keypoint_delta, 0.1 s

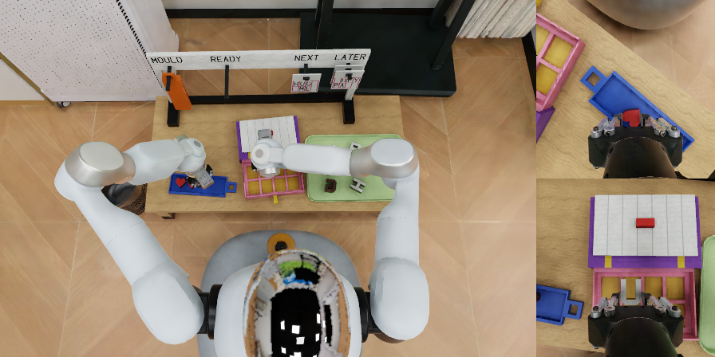R -21 1304 439, -4 98 19, 99 2 11, 37. L -243 1344 395, 0 100 0, -80 0 -60, 33. Camera 1584, -1 96 29, 100 1 0

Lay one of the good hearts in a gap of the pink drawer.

R502500500512501503492500500 L500500500508500506492500493
